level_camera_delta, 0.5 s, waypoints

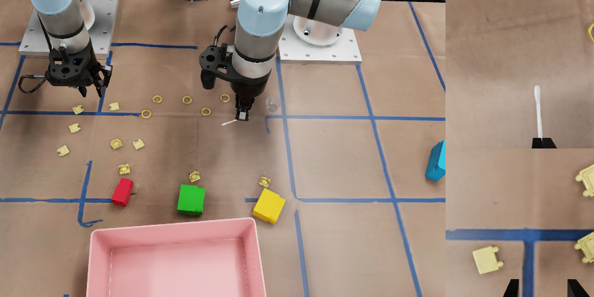R -289 757 582, 0 100 1, -100 0 -3, 35. L 82 690 477, -1 100 0, 14 0 99, 2. Camera 804, 5 87 49, 100 -6 0

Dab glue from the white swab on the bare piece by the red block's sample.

R500500500500500500501 L629526597500501501498
